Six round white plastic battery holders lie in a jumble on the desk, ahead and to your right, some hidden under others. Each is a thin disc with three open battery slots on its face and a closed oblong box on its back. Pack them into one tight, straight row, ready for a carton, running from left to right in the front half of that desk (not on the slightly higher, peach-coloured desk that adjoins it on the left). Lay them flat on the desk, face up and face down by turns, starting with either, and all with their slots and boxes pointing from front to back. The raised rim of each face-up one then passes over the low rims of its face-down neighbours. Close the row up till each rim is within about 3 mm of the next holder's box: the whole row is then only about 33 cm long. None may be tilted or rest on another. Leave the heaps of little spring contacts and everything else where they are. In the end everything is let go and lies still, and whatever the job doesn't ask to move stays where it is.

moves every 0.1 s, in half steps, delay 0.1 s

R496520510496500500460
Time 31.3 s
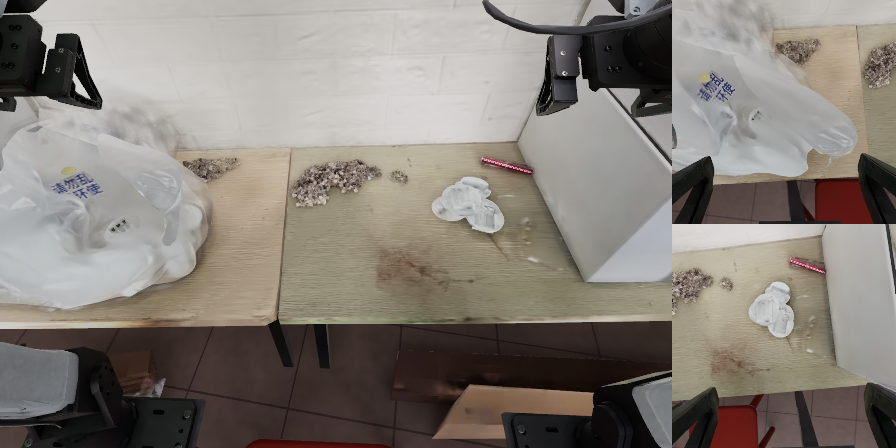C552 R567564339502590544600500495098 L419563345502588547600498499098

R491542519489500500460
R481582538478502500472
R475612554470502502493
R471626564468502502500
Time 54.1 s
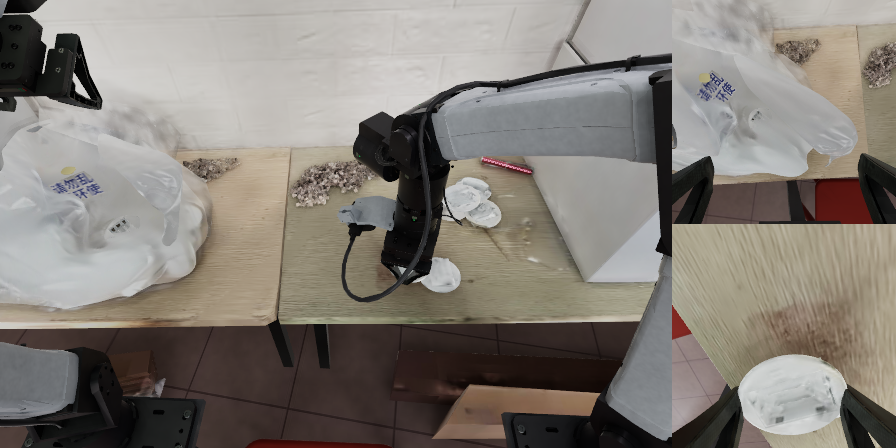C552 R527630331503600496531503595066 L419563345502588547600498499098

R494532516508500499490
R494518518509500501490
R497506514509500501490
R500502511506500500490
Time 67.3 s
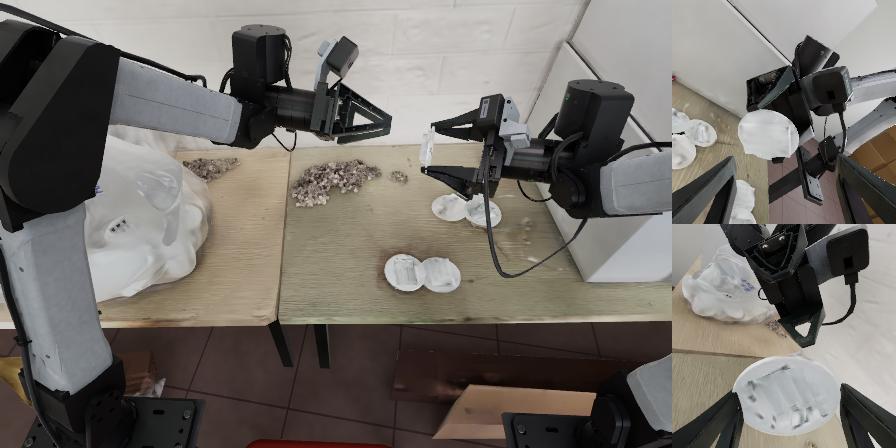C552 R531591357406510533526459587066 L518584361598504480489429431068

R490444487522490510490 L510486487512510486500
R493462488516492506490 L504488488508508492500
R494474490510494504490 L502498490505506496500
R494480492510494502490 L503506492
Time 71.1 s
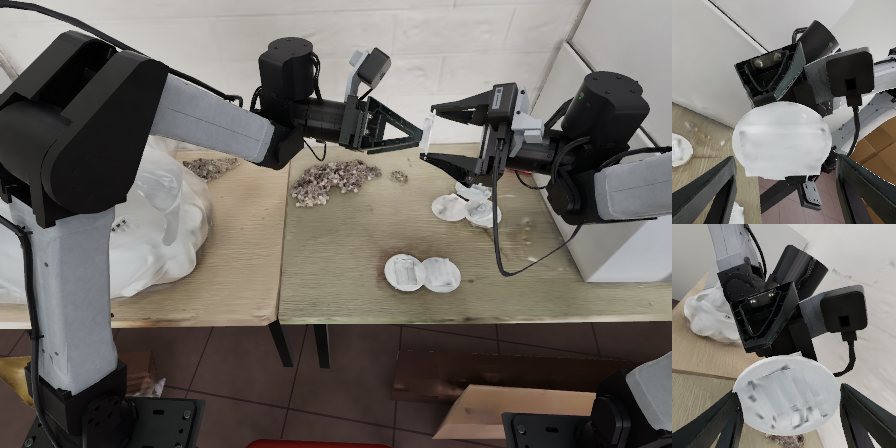C552 R530583355404500528525451584066 L528584355596501473481431430068

L507494512
L505494513
L505494511
L505492511
L506492510
L505492511
L505492511
L506492510
L505492511
L505492511
L505492511
L505492511
L505492511
L505494511
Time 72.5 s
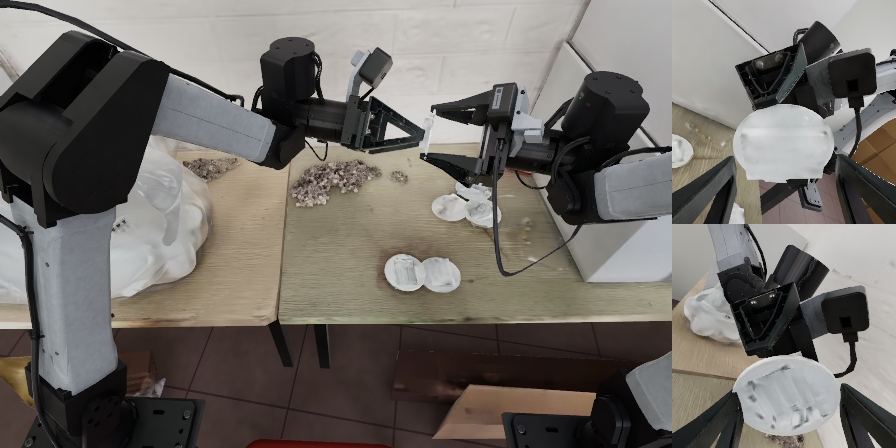C552 R530583355404500528525451584066 L528584355596501473481431430068

L503498507
L502502504
hold
hold
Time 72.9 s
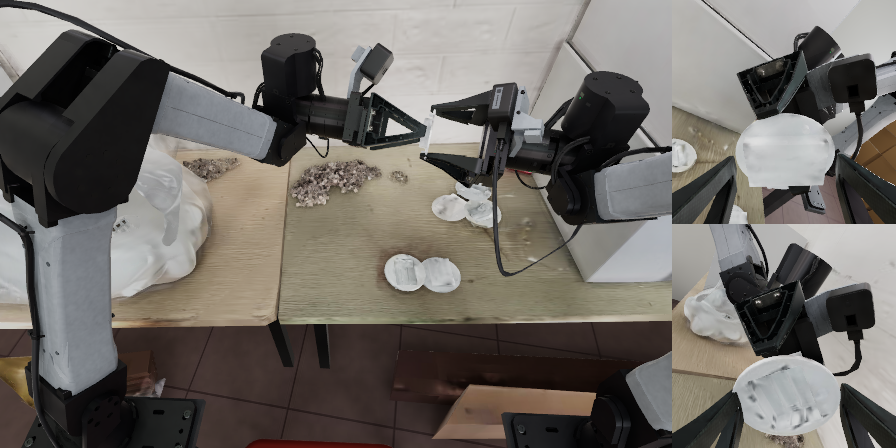C552 R530583355404500528525451584066 L529583356597501474481432429068

hold
L501502502500500500472
L500500500500500500472
L500500500500500500485
L501500502500498500492
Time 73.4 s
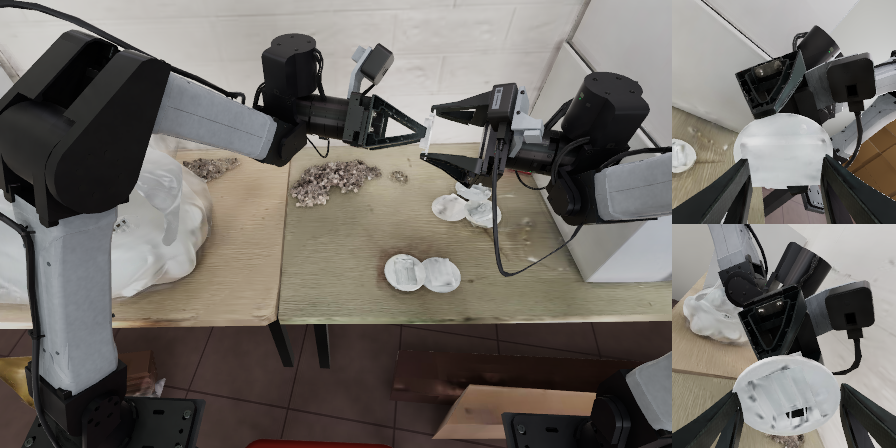C552 R530583355404501529525451584066 L529583356596501474481432429048

L501500502500498500492
L501500502500498500492
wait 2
R498498501500500500514
R500498500500500500511
R500498500500500500508
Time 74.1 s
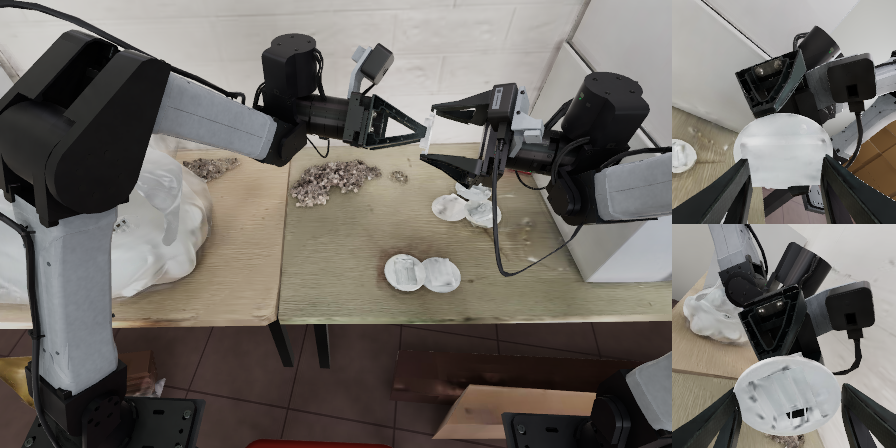C552 R530583355404500529525451584072 L529583356597501474482432429048

hold
L498500496
L498500496
R507500501 L490500498
R515500500 L483500501
R530506498492506490500 L470516495503494507490
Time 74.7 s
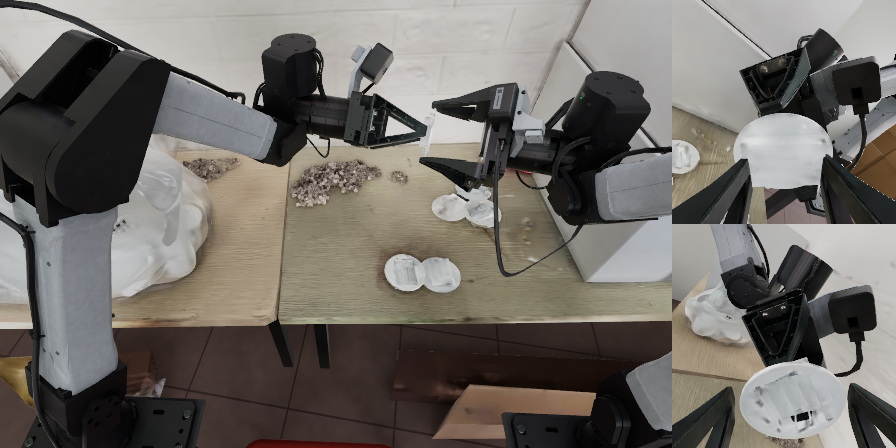C552 R530583355404500528524451584077 L529583357597501476482432428048

R543512499482510484500 L460532487507486517490
R552524506466518466504 L449558472514472533490
R554536514455524454500 L447562462527462545490
R556554515442528444500 L450568458537466558490
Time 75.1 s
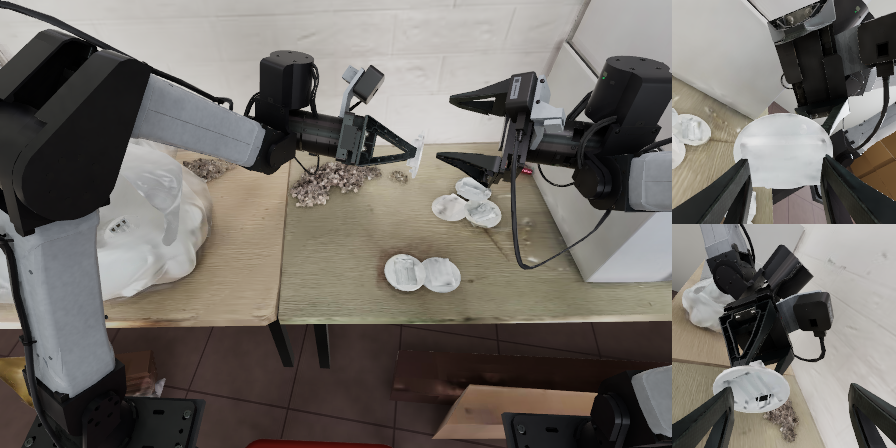C552 R536580356406508534526452584079 L525591353598511483495432427048

R564576508428534437500 L455578460542474569490
R571584503420538429500 L460588462541486576490
R576582496419538426500 L454596458539494581490
R579586491419538426500 L449592461536504585490
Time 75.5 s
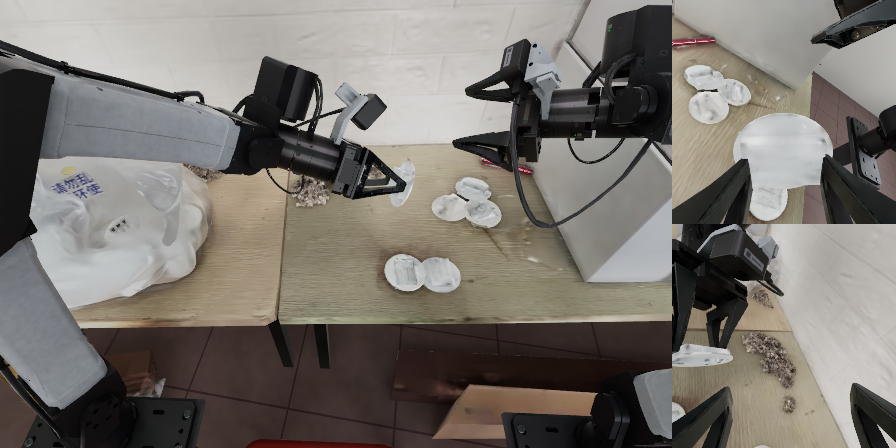C552 R543581361418538543529463588080 L520600347591542499522450416048

R577598483416536429500 L449578465537512584490
R576596479418536433500 L451558471539520581490
R574580480422534433500 L449552472538526580490
R572568481426534433500 L447554472533532579490
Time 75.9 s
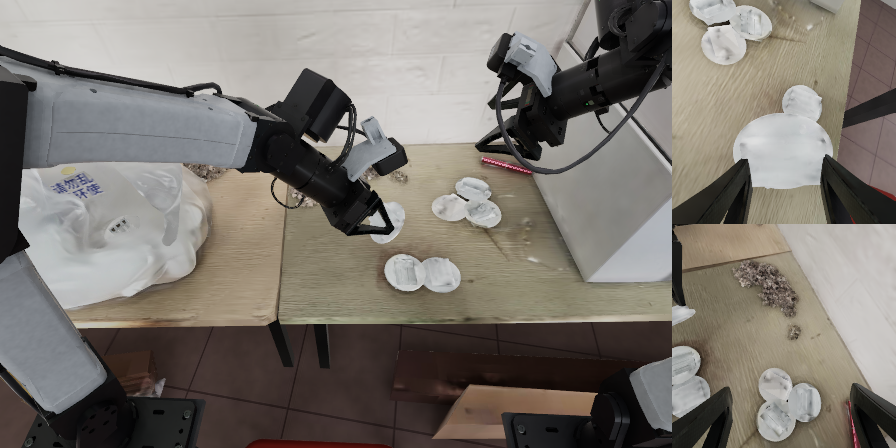C552 R554589364445574538538482591080 L516612341568573504531477408048

R574560480426536433500 L447562472527536580490
R567554474435532443500 L445566473522538579490
R559548469443526452500 L445564471521538580490
R541536463458516468500 L449566478509530572490
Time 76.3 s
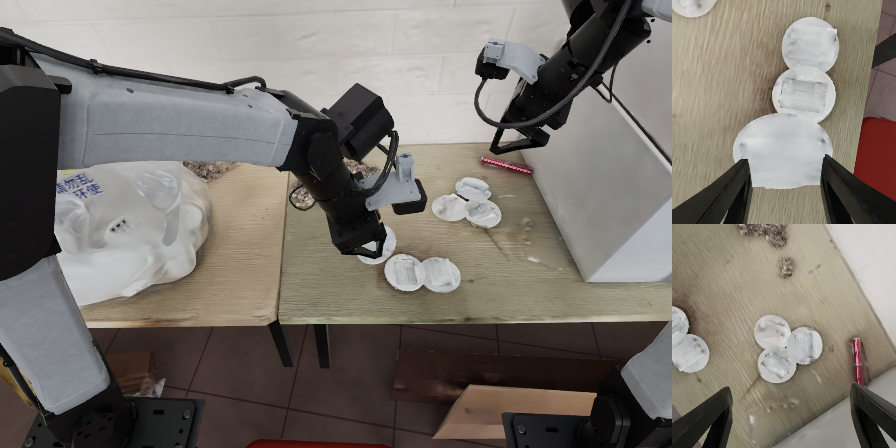C552 R563594367474594523549493587080 L513620336538592507516500401048

R525524466470510480500 L455568486498522564490
R512518471479504487500 L461564495490510550490
R505514481484500492500 L465554493487504540490
R503512486487498495500 L470530491488502529490
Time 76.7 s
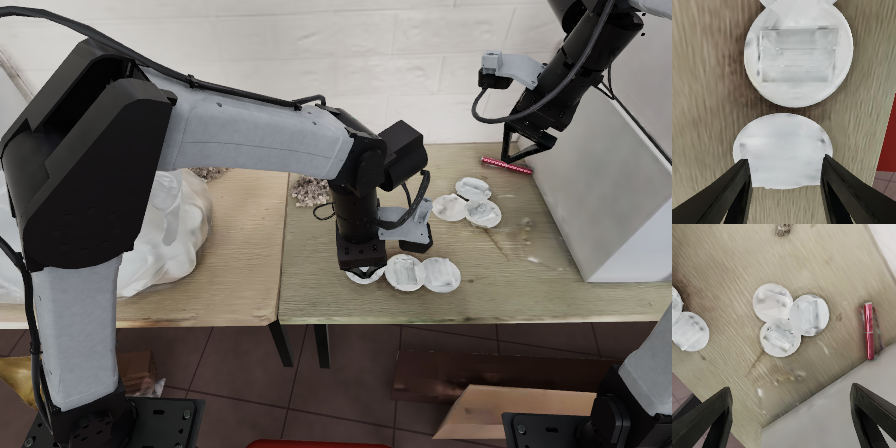C552 R567596364484598514554497584080 L510632335511599505503504400048

R502512488488498496500 L479514491489500520490
R500514489488498498500 L483504490493500514490
R500514489488498498500 L485500489493500509490
R500514489488498498500 L485498489495498509490
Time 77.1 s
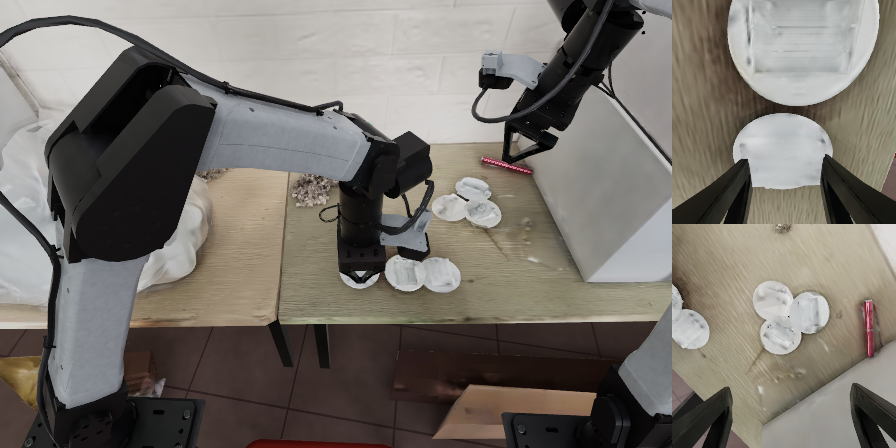C552 R567596364485598514554497584080 L509635335504600502502502400048

R500514489488498498500 L487498490494498507490
R500514489488498498500 L489498489494498507490
R500514489488498498500 L490498491496498506490
R500512489490498498500 L490500491496498506490
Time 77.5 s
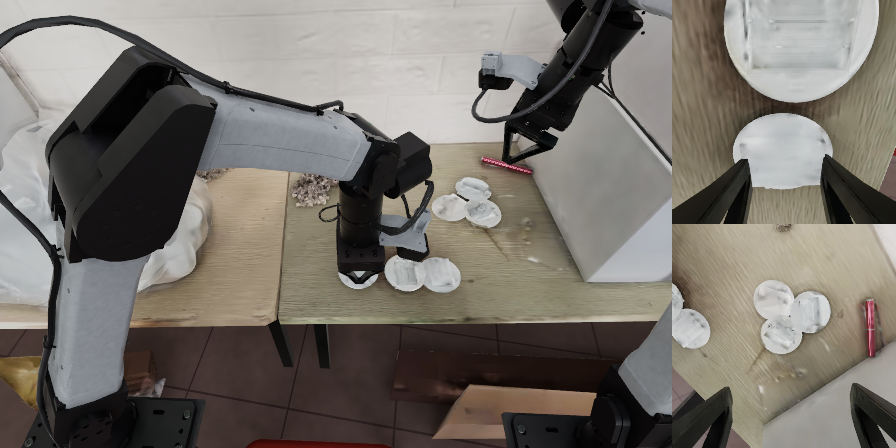C552 R567596364485598512554498584080 L508635335503600501502501400048

R499508492493498499500 L490500491496498506490
R498502496 L490500491496498506490
L490500491495498504490
L490500491495498504490
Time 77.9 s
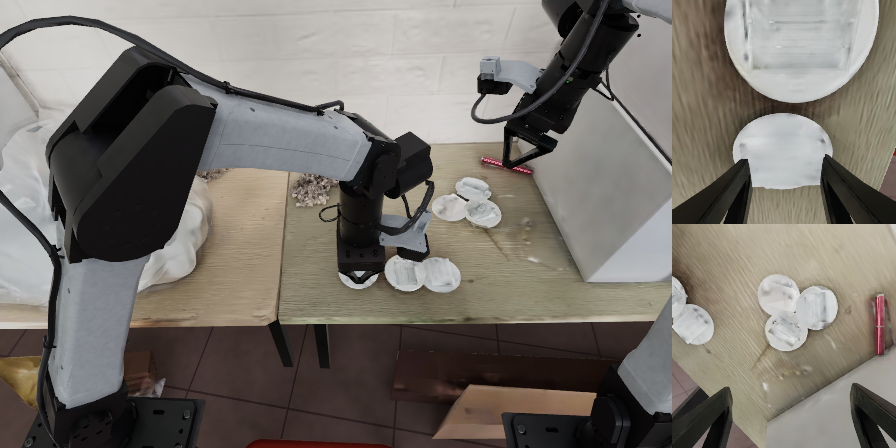C552 R567597363486599509554500584080 L508635335503600502502501400048

L489500489495498504490
L490500491495498504490
L489500489493498505490
L489500489495498504490
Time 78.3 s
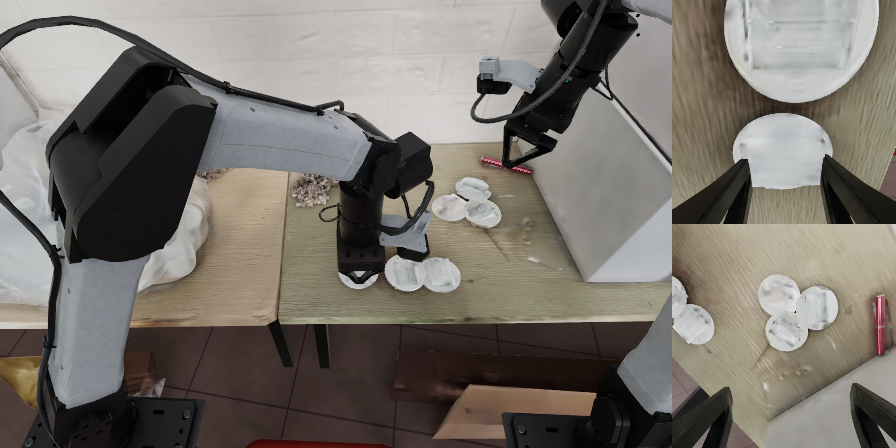C552 R567597363486599509554501584080 L508635335503600502502501400048

L489500489495498504490
L490500491495498504490
L490500491495498504490
L489500489493498505490
L489500489495498504490
L490500491495498504490
L490500491495498504490
L489500489493498505490
L489500489495498504490
L490500491495498504490
L494500490494498507490
L497500488494500507490
L504500488492500508490
L509502485492500508490
L510500487492498508490
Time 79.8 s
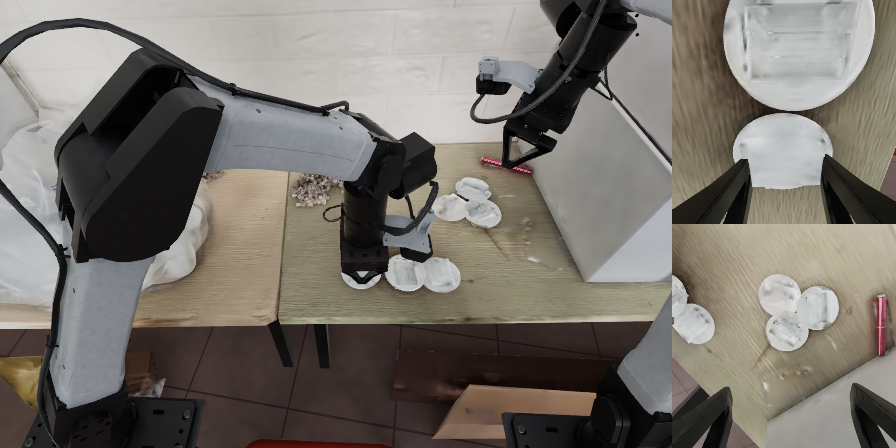C552 R567598363486599508554501584080 L510635335502600501501501400048

L508500484492498508490
L506500484492496508490
L506500482492496508490
L506500484492496508490
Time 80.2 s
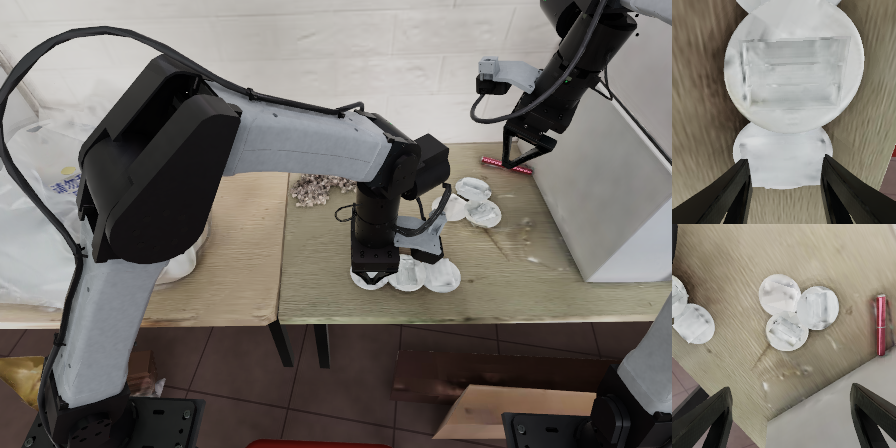C552 R567598363486599508554501584080 L514635334501600501499501400048

L506500484493494505490
L502500484493494505490
L500500485493494505490
L496500486494494507490
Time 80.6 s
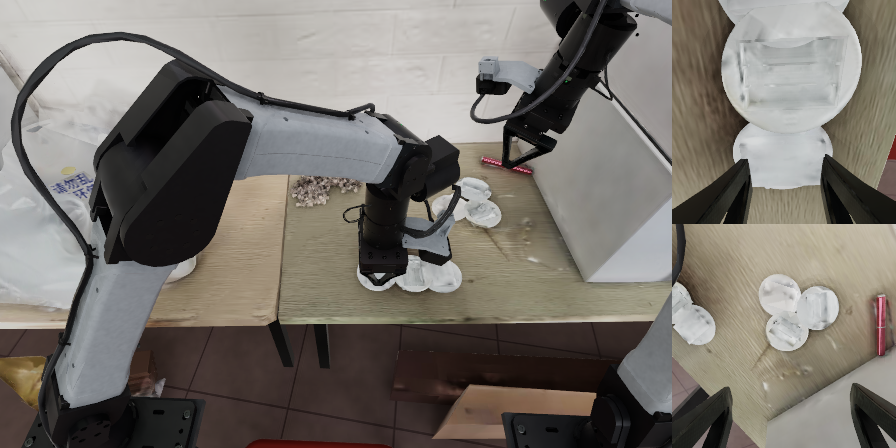C552 R567598363486599508554501584080 L516635334501600501499501400048

L495500489493496505490
L491500489493496505517
L489500489493496505518
L489500489493496505513
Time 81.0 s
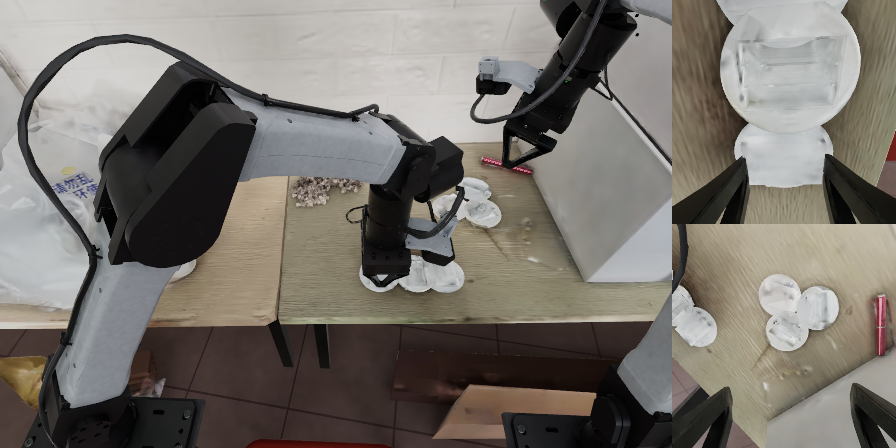C552 R567598363486599508554501584080 L517635334501600501500501400064

L489500489494496507500
L489500489493496505500
L490500491493496505500
L492486490495496504500
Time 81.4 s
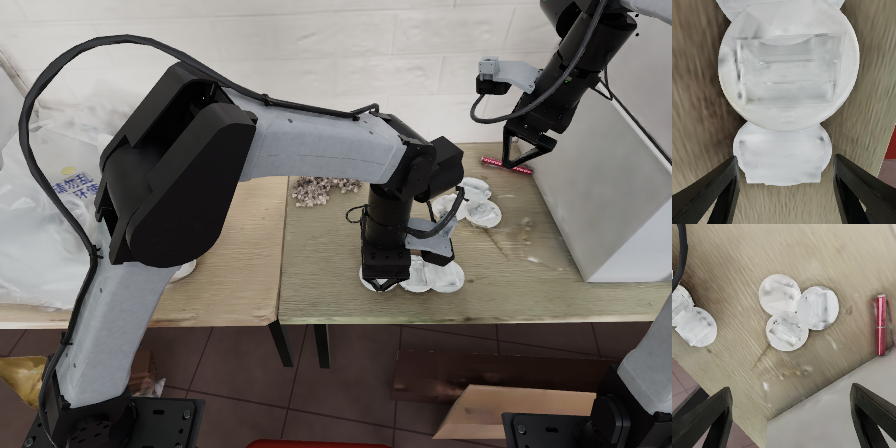C552 R567598363486599508554501584080 L517635333501600500500500400064

L492472490495496504500
R500508504497512499500 L484444494496494500500
R499516507495524498500 L475420493497494497500
R500530515490546496500 L445398497497490488534
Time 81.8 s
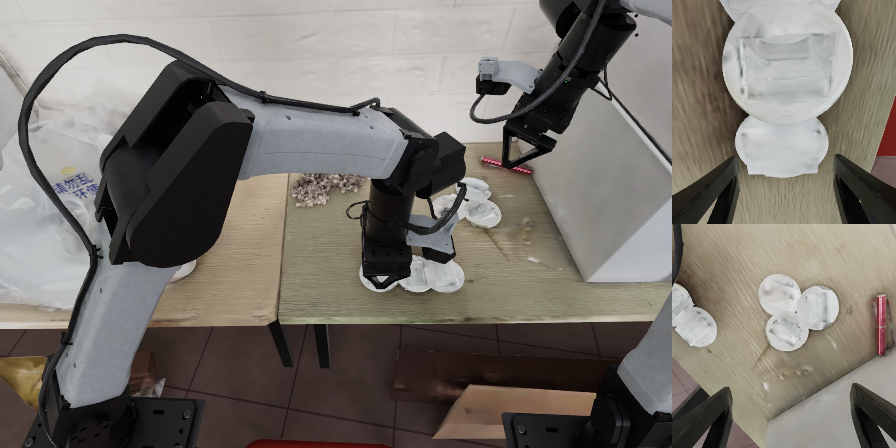C552 R567598363486599508555501584080 L516632333499600499500499400064

R499538524487564495500 L421376503501486478534
R501544532487578495500 L395372509502482469519
R501544534487586495500 L390382511504482468500
R501542534489588494500 L397396508503486466500
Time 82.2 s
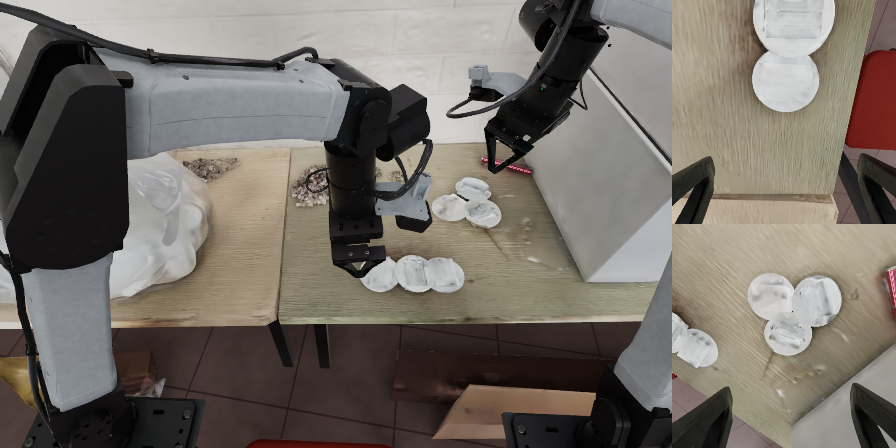C552 R566605365490600502575506566080 L504616334510600502508501400097

R501540534488590492500 L405402505503488466500
R501540534488590492500 L406404503502490464500
R501542532486590493500 L405402501502492464500
R502542525485590491500 L403404495501492465500
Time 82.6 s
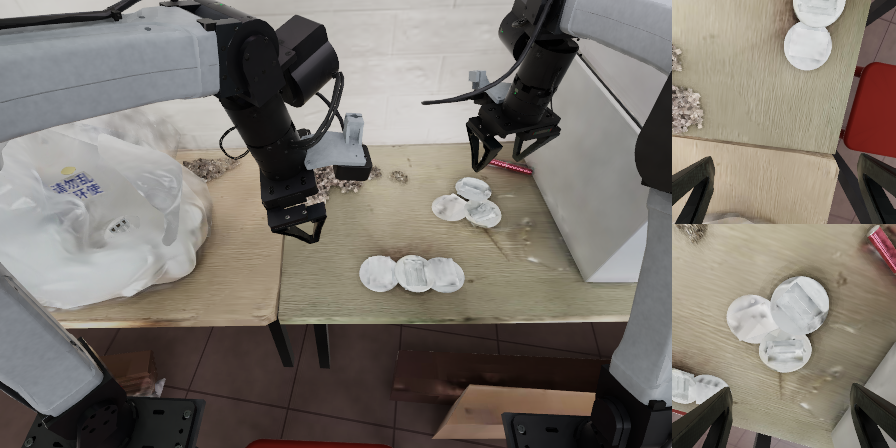C552 R565613371494600498596506526080 L486597339528595509519504402097

R500542522484590492500 L403406491499494466500
R501542519482590493500 L406408487499494466500
R501544519482590493500 L410404486500496463500
R501544513482584493500 L429410486501500467500
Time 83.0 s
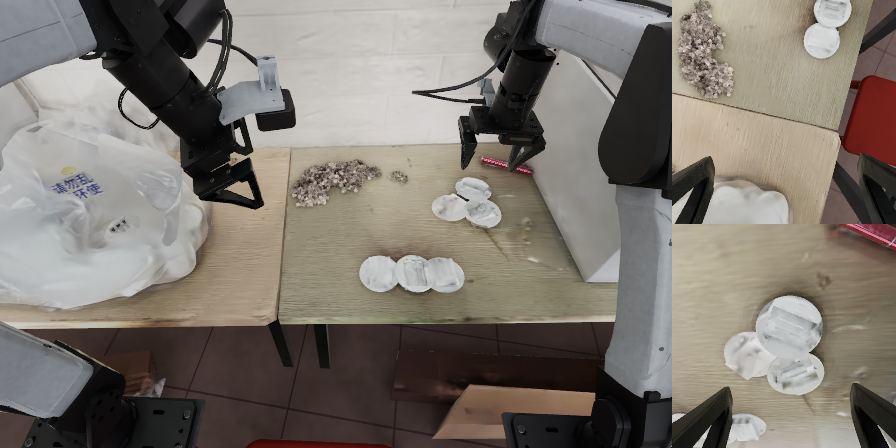C552 R564620377495600492599504485080 L468584341541590514529501404097

R502544506482576493500 L447420481503502471500
R504536498487554495500 L478448474500508478500
R504528494492534497500 L497468473498508486500
R504514494495520498500 L505478476500508489500
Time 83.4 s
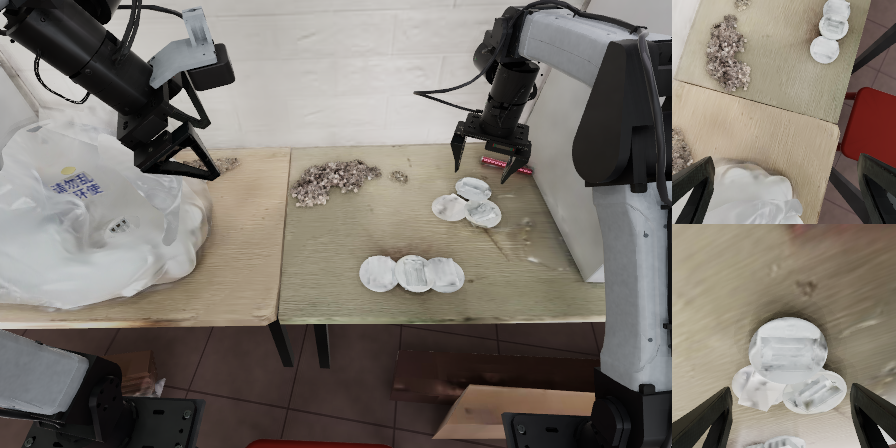C552 R564626378495599488591499460080 L461577342549586515531500405097

R504512494496512500500 L506482482501504491500
R504510494497508499500 L505482487501502491500
R504508494497506499500 L504482488501502493500
R504510494497506499500 L502482488501500493500
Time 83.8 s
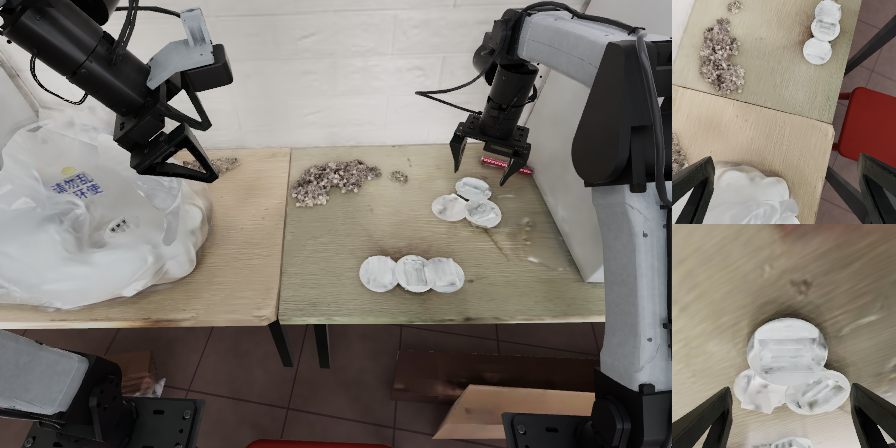C552 R564626378495599487590499456080 L461576341550586514529499404097

R504510494497506499500 L502482490503500492500
R504510494497506499500 L502482490503500492500
R504508494 L502482490503500492500
R504508494 L502482490501500493500
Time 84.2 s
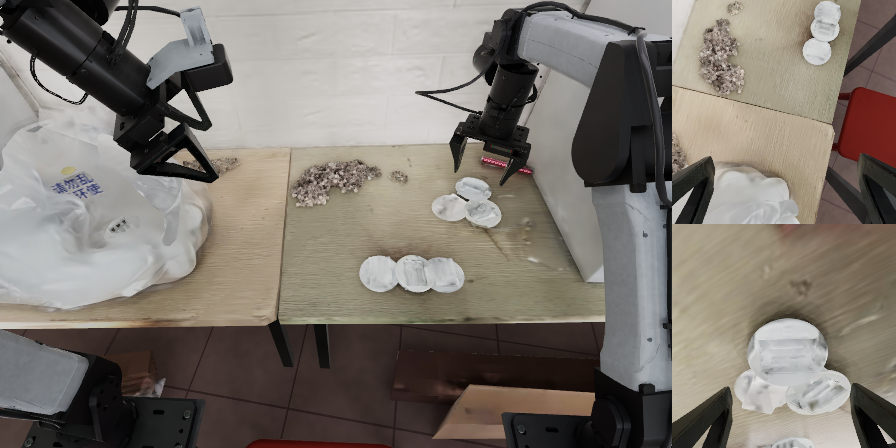C552 R563626378495599487589499455080 L461576341550585514528499404097

R504508494 L502484488501500493500
R504510494 L502484488501500493500
R504508494 L502482490503500492500
R504508494 L502484490501500493500
R504508494 L502484490501500493500
R504508494 L502484488501500493500
R504508494 L501484491502500495500
R504508494 L501484491501500493500
R505506496 L501484491501500493500
R504502498 L501482491504500494500
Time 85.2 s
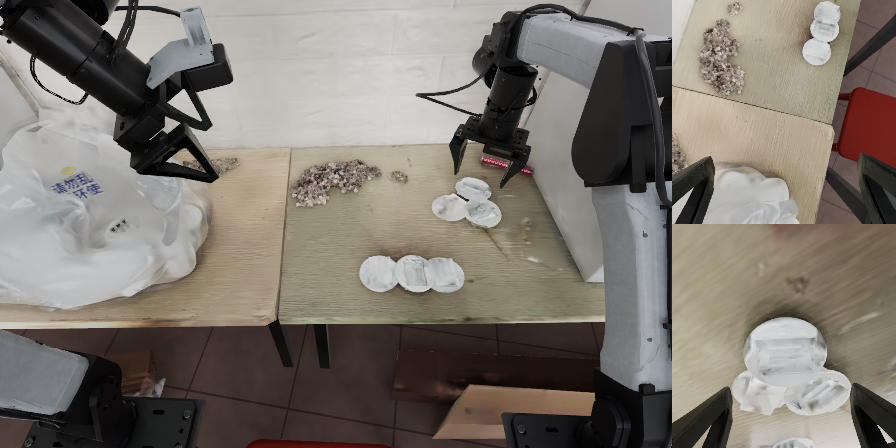C552 R564627378495599486589498454080 L462576341550585514528499404097

L501484491504500494500
L501484491501500493500
L502484490501500493500
L502484488501500493500
L501484491501500493500
L501484491501500493500
L501484491501500493500
L501482491502500495500
R502506504503500501500 L501484491502498495500
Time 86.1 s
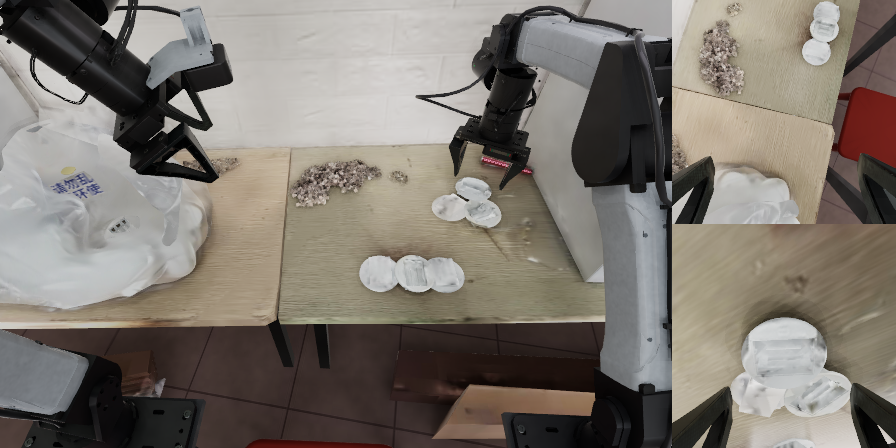C552 R564628377495599486588498453080 L462576341551585513528499404097

R502516506503500503500 L501484493502500495500
R501524508505500502500 L501486493502500495500
R500524511508500503500 L501486493502500495500
R502520514508500503500 L501486493502498495500
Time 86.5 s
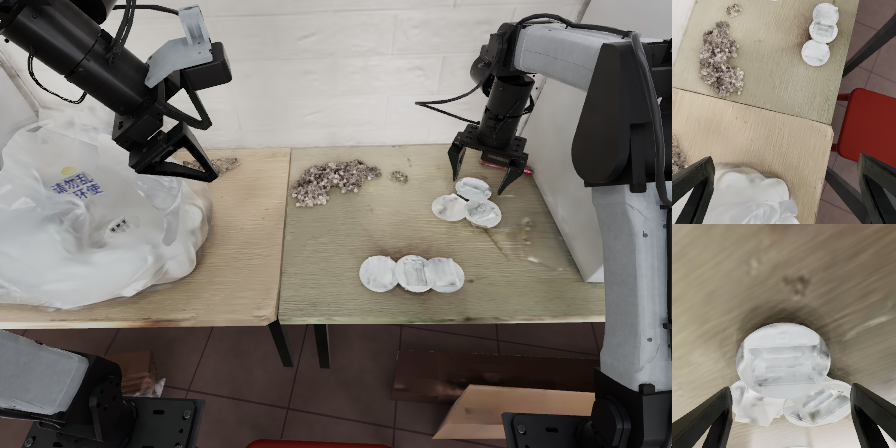C552 R564631377495599485588497453080 L462576340551585513528498404097

R502514514508502503500 L501486493
R501508517508500503500 L501486493
R501510513505500502500 L501488493
R502512510 L501488493
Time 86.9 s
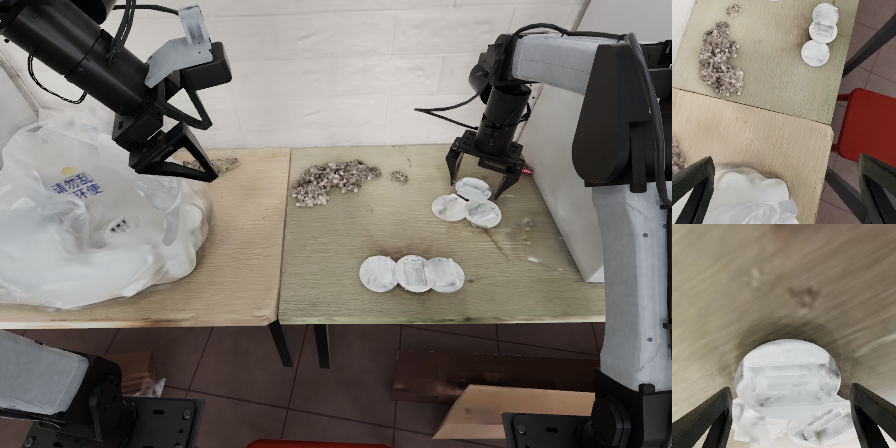C552 R563634378494599487588499453080 L462575340551585513528499404097

R503510507 L500488494
R503512503 L500492494
R503512503 L500494496
R503512501 L500494496
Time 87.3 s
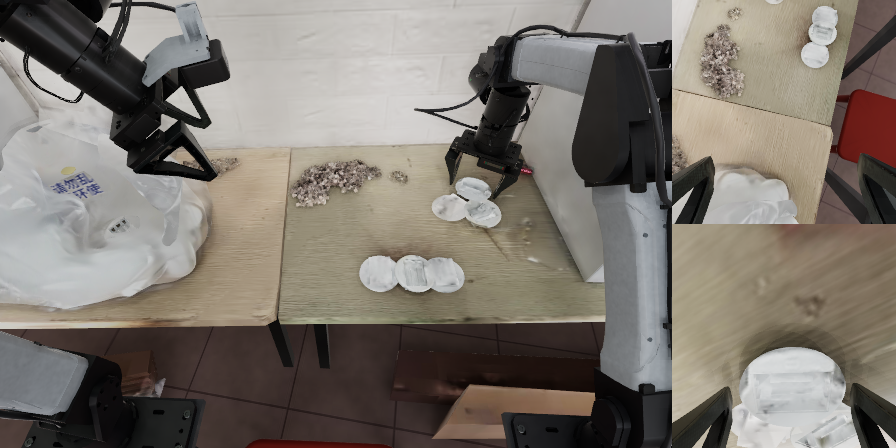C552 R563635379494599489588500453080 L462575340552584514528499404097

R503510501 L500494496
R503510501 L500494496
R503508501 L500494496
R503506501 L500494496
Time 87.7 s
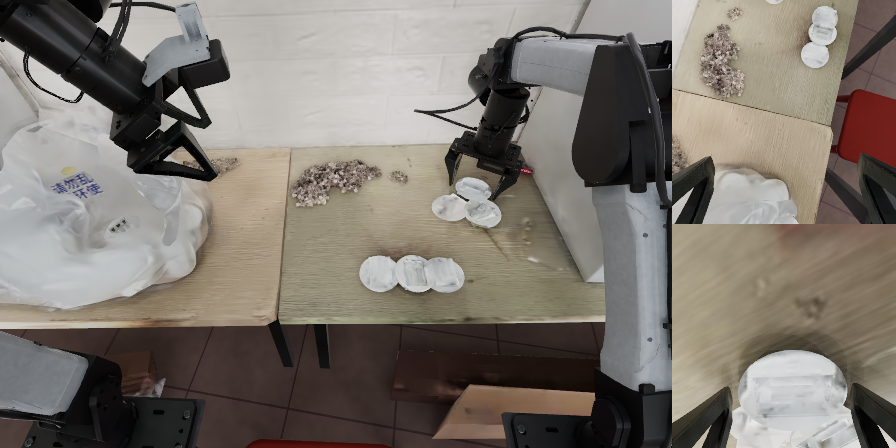C552 R563636379494599489588500453080 L462575340552584514528499404097

R503506501 L500494496
R503506501 L500496496
R503506501
R503506501
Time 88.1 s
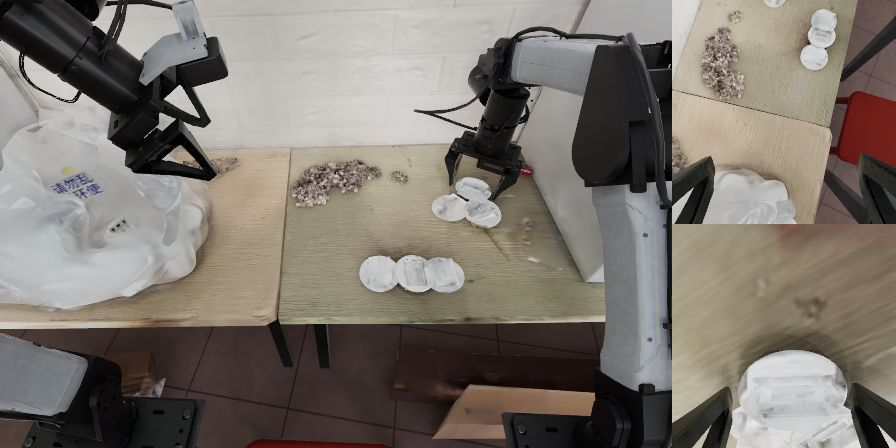C552 R563636379494599489588500453080 L462574339553584514528499404097

R503506501
R503506501
R501506502
R501504502
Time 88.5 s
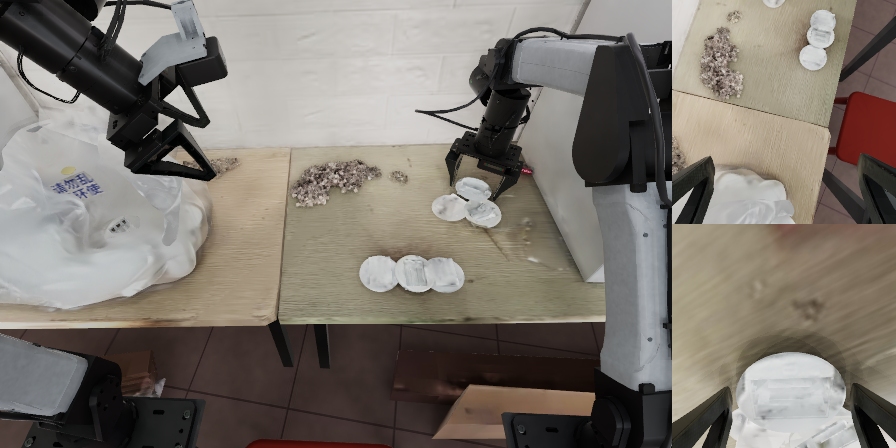C552 R564636379494599489588500453080 L462574339553584514528499404097

hold
hold
R499498503
R499498503
hold
R499496503
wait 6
R501498502502500499477
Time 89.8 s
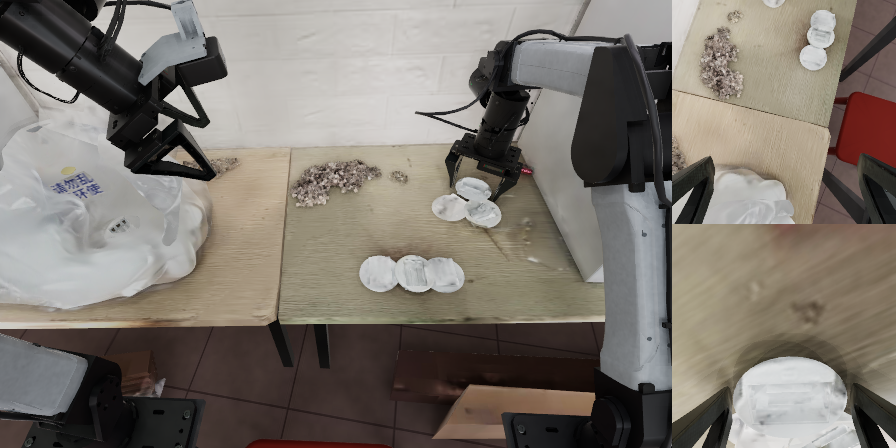C552 R564637379494599488588500453080 L462574339553584514528499404097

R499498503502500499477
R499498503502500499487
R499498503502500499492
R501498502502500499492
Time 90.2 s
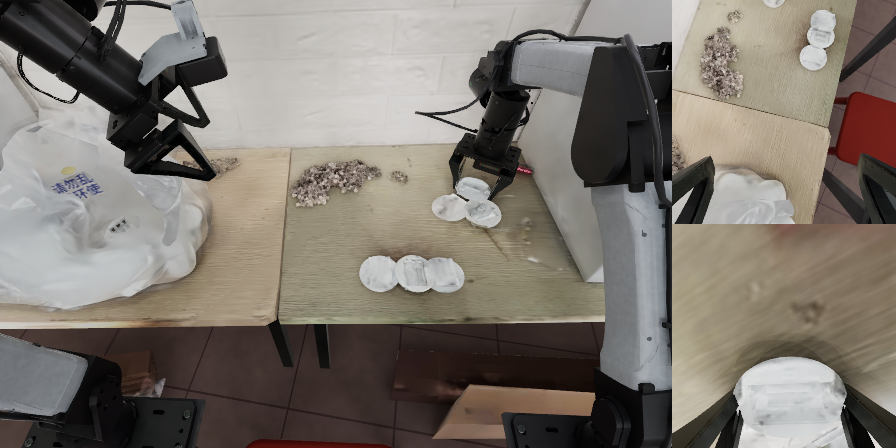C552 R564637379494599488588500453066 L462574339553584514528498404097

R501498502502500499492
R501484502
R500470500
R498446501
R499424498
R484422483500486500490
R472430464497472499490
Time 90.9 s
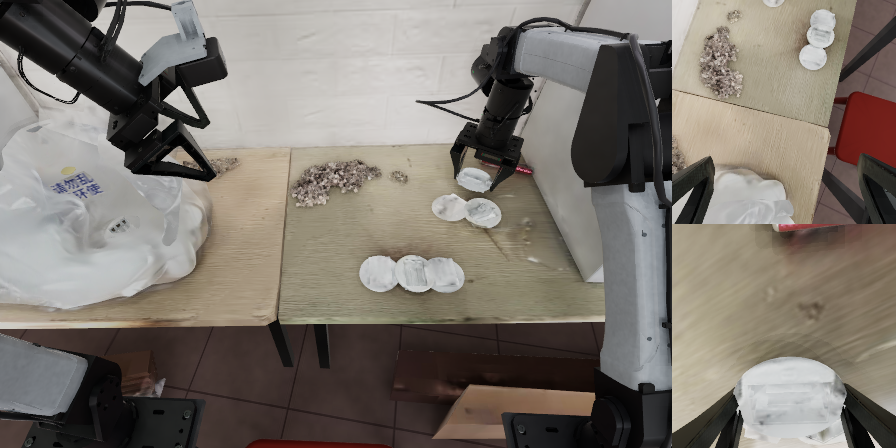C552 R563631381493599491588502453066 L462574339553584514528498404097

R448450439497450499490
R427454429501432497490
R416462425504420498490
R416466435508414499490
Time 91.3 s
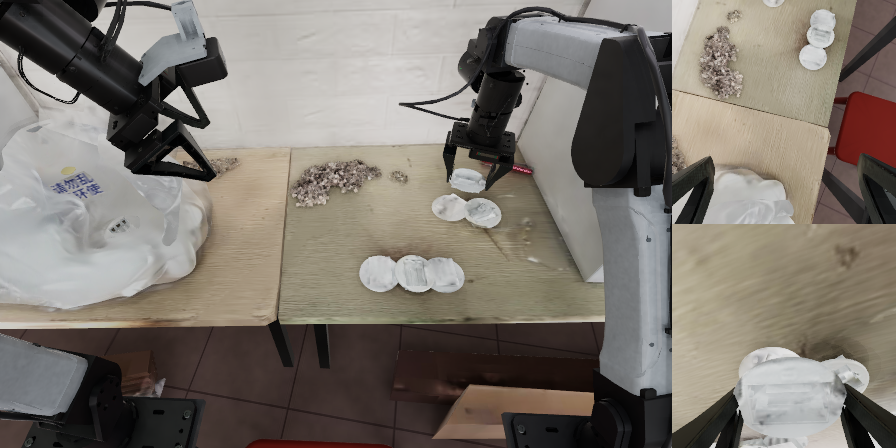C552 R556627373495599487597501474066 L462574339553584514528498404097

R424470443511414500490
R427474446513414499490
R427474446513414501490
R426472447513414501490
